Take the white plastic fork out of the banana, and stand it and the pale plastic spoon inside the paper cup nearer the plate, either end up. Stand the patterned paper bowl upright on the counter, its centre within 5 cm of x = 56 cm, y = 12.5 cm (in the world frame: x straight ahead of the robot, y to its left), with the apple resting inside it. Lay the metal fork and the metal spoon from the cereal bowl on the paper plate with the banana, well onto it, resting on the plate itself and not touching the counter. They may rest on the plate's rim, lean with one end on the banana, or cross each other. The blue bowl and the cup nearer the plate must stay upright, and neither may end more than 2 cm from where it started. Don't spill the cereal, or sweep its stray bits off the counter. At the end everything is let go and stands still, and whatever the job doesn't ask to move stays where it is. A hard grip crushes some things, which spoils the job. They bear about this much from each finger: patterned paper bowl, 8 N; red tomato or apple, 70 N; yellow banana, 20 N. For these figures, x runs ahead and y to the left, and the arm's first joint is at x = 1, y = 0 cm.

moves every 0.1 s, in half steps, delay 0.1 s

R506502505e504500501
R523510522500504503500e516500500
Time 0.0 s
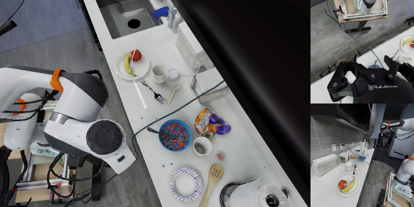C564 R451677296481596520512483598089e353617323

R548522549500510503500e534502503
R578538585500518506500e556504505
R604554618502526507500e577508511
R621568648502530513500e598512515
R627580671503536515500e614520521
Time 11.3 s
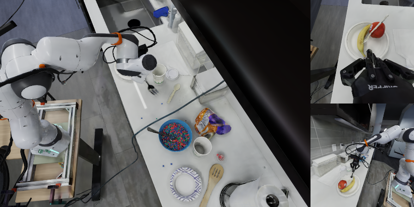C564 R465742427476584549590501543019e387628348

R520514488463496469505
R519510487463496466500
R520508483463496466500
R521508478463496466500
R519508474463496466500
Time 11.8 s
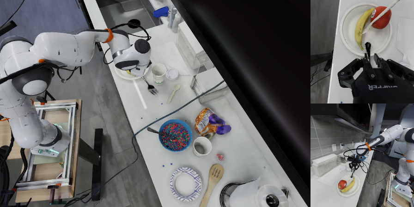C564 R469746425490596527587495549029e386628351

R518508476465496465500
R517510477465496465500
R514512480465496465500
R513516482466494466500
R514522483466494466500
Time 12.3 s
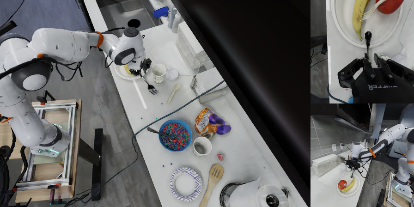C564 R474747420510600501583491555029e384628355

R512540489474494472500
R509556492481496476500
R504562498492496485500
R500562500498498490500
R497552503
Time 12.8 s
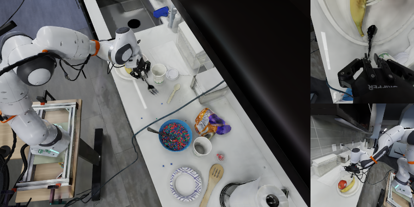C564 R476755417524596485580489559029e384631360

R497542503
R495526506
R495512506
R494504508
R494500508
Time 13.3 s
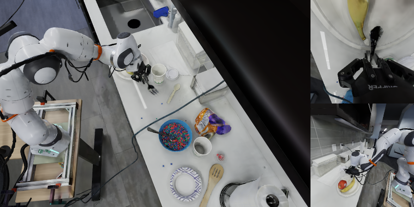C564 R477762417525596484580489559029e387633363

R494500508503498497471
R494502508503498497471
R493502505503498497475
R493502502501500498486
R493502499502500501490
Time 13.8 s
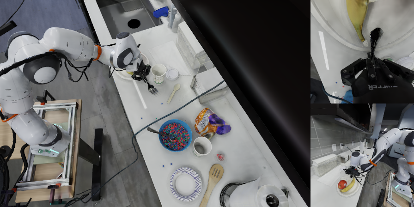C564 R477762418526595485579488560011e386633363

R493502496502500501490
R491484495502500501490
R490468494
R487438491
R487412491
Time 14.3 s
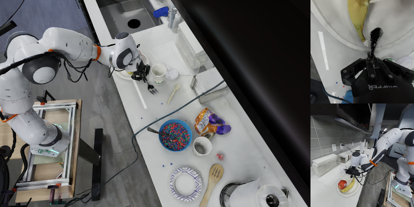C564 R477761418527595486579487560011e385633362

R485406490
R483412489
R482438490
R484464491498498506490
R485482493498498506490
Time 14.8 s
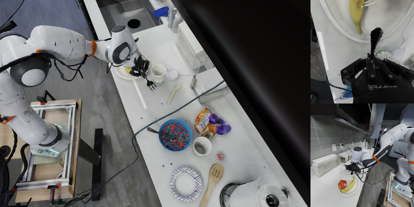C564 R476749417529595486580484558011e381628357

R488490495496496507490
R490488497498496506490
R493486499498496506490
R494486500
R496488502
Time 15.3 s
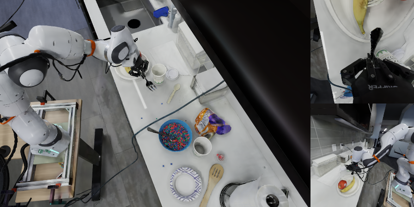C564 R475748416527595486579486559011e380627357

R502490501
R504496501
R507500501
R507502501
R504504501
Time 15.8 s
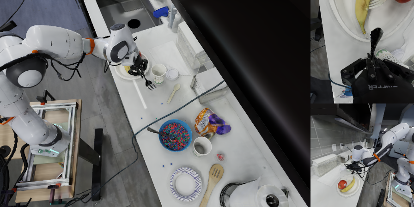C564 R474746416526596486579487560011e379627356

R503504503
R503504503
R503504503
R503504503
R503504503
R503504503
R502504501
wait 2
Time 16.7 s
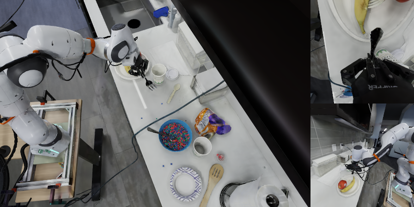C564 R474747416526596486579488560011e380627356

hold
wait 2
R480490517498510499490
R462482536496518499490
R442476556494528498490
R430472567493532496490
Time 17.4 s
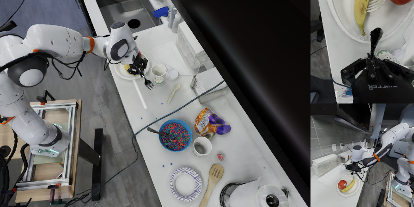C564 R472746419525595483582489557011e379627357

R429472568492534494490
R451480548494526495490
R457492547492526494490
R457500547492530494490
R446504557491534495490
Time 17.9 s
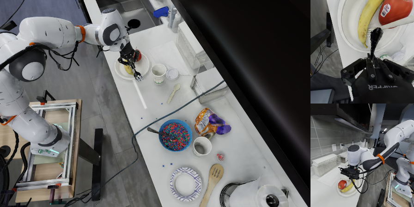C564 R459741430523594476590490543011e376628361

R458506549494526495490
R456514552494526495490
R455522553492530494490
R448526558491534495490
R460522550494526495490
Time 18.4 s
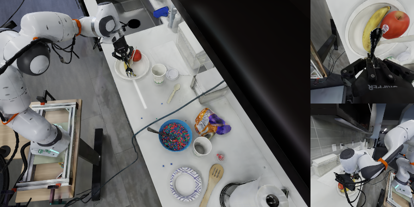C564 R449743439520593468595490528011e376631368

R463528550494524495490
R465532547494524495490
R476538535495520496490
R486542525497516495490
R497542513498510496490
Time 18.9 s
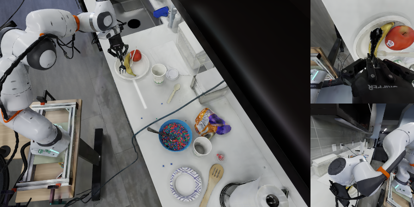C564 R440748447516591462598490517011e376637376

R503540505498508496490e492520528
R506526505501506496490e490512521
R508514506502504494490
R508504509504502495490
R508500509504502495490
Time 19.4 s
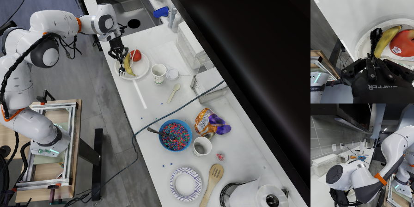C564 R439754447515590460599490514011e376640380

R509502508504502495514
R509504505504502495514
R506506505503502497513
R503506503
R502486501
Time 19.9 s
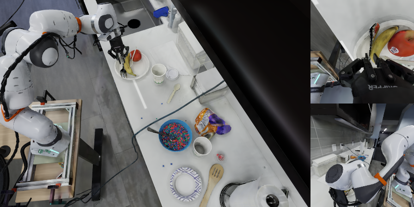C564 R440754448515591461598489513025e376640381

R502466501
R502430501
R498398496e473470477
R494376492498500499508e468462470
R491366489499498502508
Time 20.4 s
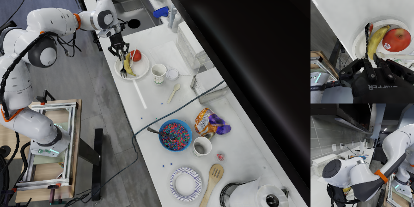C564 R442746450516591461598487512026e375639379

R488386487499498502506
R489410485
R493448484
R495476485
R496492486
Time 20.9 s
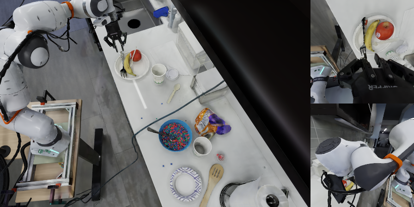C564 R441728450517591463598486512033e371634375

R496498486
R496498486
R496498486
R496498489
R497498492
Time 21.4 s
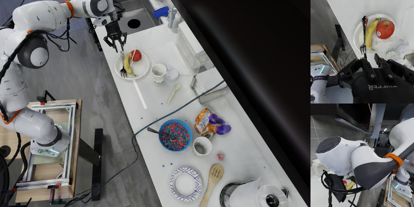C564 R441727449517591461598487512033e371634375

R497498495
R497498497
R497498497
R497498497
R498498496
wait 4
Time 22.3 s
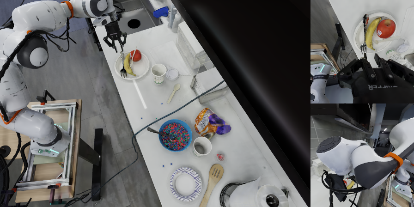C564 R440727448516591461598488513033e371634375

hold
hold
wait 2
R503502505502502504500e506504505
R512504510505508512500e521514510
R525508516512514526500e541528517
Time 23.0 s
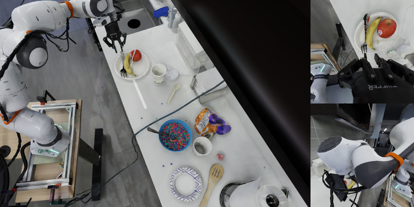C564 R440727448515591461599489512033e372634374

R545506528522520539500e568544522
R566506543530526552500e596566526
R582502554539526559500e620584526
R595494565549524563500e635600520
R605482565557520562500e641608510
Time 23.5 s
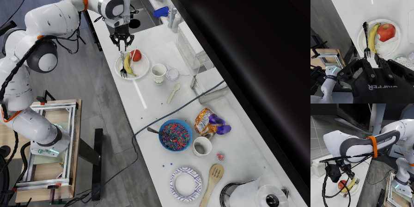C564 R446726451484596479599516498033e382638374

R608468561561514555500e638612499
R606458548560510546500e627608490
R592458537553506537500e607600486
R569470527537504524500e580584492
R544488522522500514500e554566501
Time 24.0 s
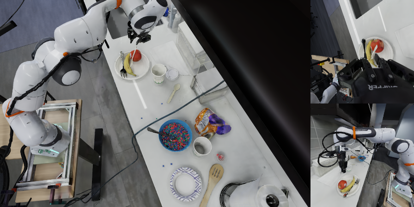C564 R463718457454587517589546501033e400650371

R523502519509498508500
R509508518
R507510514
R509510508
R513512503
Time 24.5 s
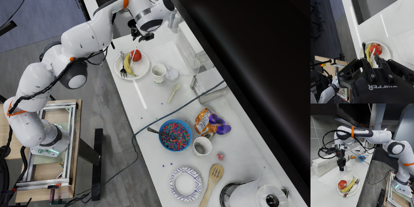C564 R465716460451584523587549505033e405655371

R514510502
R514504502
R510496501
R504490501
R499488502
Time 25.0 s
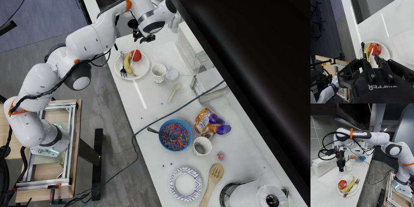C564 R467718460450583523586551505033e407659372

R496492502
R496498502
R497502497
R497502497
R498502496
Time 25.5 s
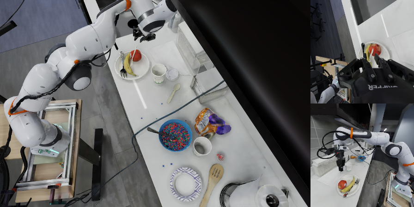C564 R467717460450583523586551504033e407659372

R498502496
R498502496
R498502496
R498502496
R498502496
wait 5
R497518500
R493542505
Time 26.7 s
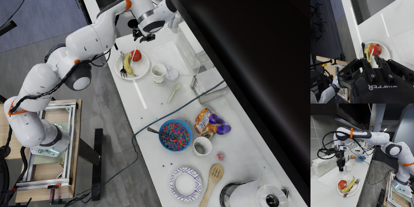C564 R466717460449583523586551504033e407659372

R492568509500502497500
R491586513
R488586514
R487580512
R487562510
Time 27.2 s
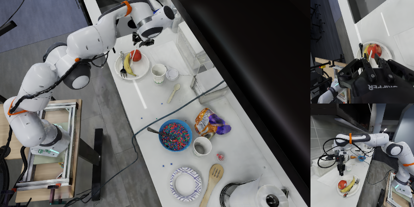C564 R464729461449583523586552501033e406658372

R487548510504498495500
R488534511504498495500
R487526512505498497500
R491516511505498497500
R495508509505498497500
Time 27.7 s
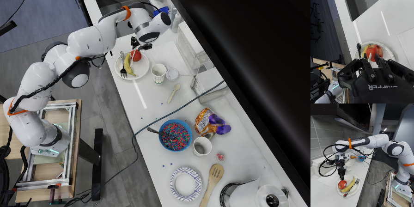C564 R461738462450584522586551501033e405657373

R501502508505498497500
R503498508505498497500
R502500510505498497468
R502502510505498497468
R501504508504498498471
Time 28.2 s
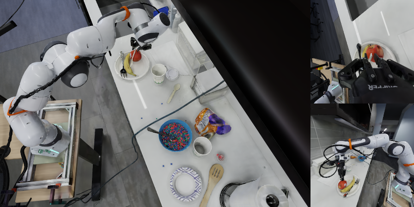C564 R461739462450584522586551501024e404656373

R501502508504498498482
R501502508504498498493
R501502508
R506492518
R510482525
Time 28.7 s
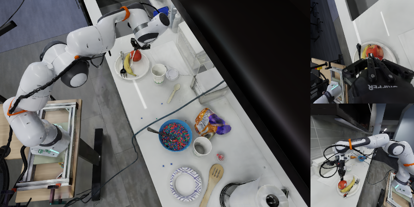C564 R461739463450584522586550502004e404656373

R515472531
R520466538
R523458535
R525456529
R531432513
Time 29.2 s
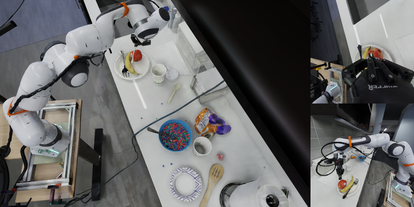C564 R462733466452584524587548505004e404657374

R537408497
R537404487499504504497
R538408483
R529446488497504503497
R520478498497504503497
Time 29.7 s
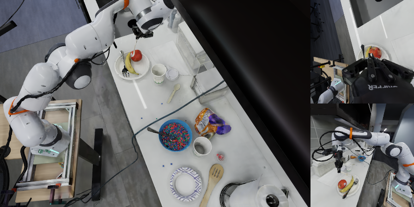C564 R466716465452584524587548505004e407660374

R512504505496504505497
R508514506498504506497
R506514505498504506497
R506510502498504506497
R507502504
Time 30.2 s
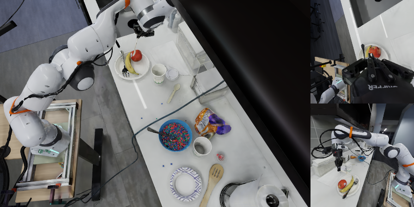C564 R467715464451584523587550504004e409664374

R510490506
R512480508
R510474506504500495497
R507476504504500495497
R503486503
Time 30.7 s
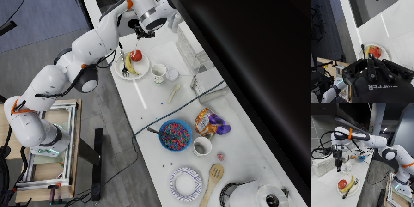C564 R468716464450583523586551502004e411669375

hold
hold
R497504500
R497504500
R497504500
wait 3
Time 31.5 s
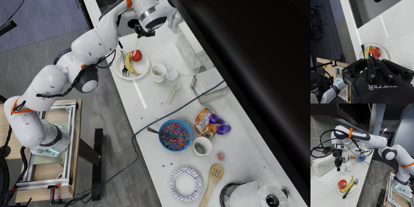C564 R468715465450583524586551503004e411669375

hold
R500496500
R500494497
R500496497
hold
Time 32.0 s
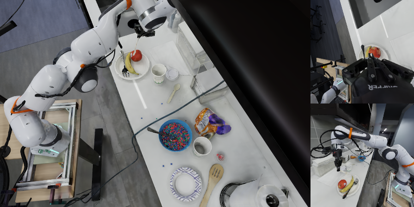C564 R468715465450583524586551502004e411668375

hold
R501502498
R503504500
R503502500
R503502500
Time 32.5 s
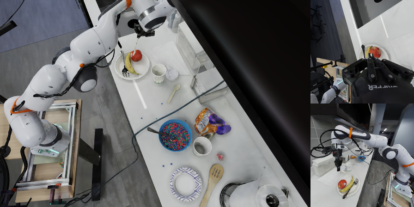C564 R468714465450583524586550503004e410667374

R507500498501500498497e501502498
R518494497508500497497e502490491
R532484493518500494497e498470480
R547470485528502492497e496446465
R560458473535504490497e489422448
R569448456540506487497e481404433
R575444440542508481497e470388424
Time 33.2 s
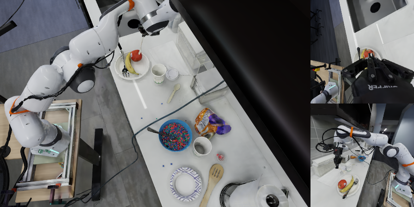C564 R477711464456582537590543509004e410662370

R572446425544512477497e455378417
R564450410542514473497e441374413
R553458395537516469497e426376414
R542468383530518468497e417382416
R529478377524520468497e411392422
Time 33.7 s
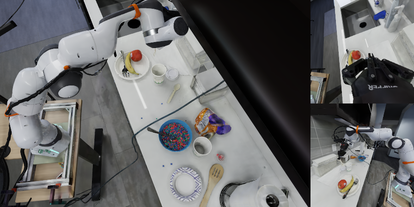C564 R497702450476575561597522510004e405645357

R516486380519520469497e412406430
R504492390515518473497e416422441
R494496411511516478497e427440453
R487496441506510484497e445458469
R485494474505506491497e463474482
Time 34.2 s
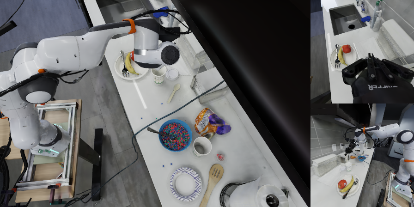C564 R504701428498571570600503499004e393631346

R486490498
R491488511
R495488515
R499488517
R500488518
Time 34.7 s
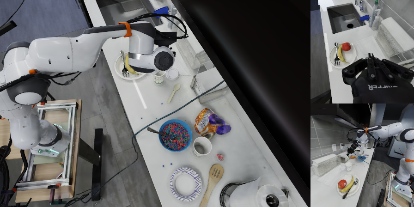C564 R502701424501571571600501497004e389628343

R501490517
R502492513
R502494507
R505496504
R504496501
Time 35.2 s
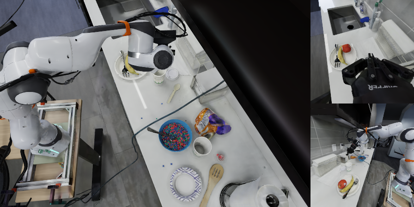C564 R501700426501570572600500498004e389628344

R504498501
R504498501
R504500501
hold
hold
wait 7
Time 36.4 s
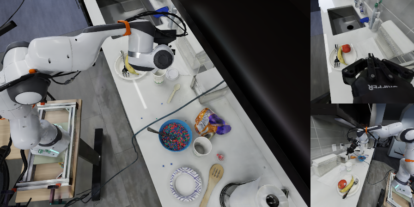C564 R502700426502570572600500498004e389628344

hold
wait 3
R497522497
R494548498
R491574498
R490594497
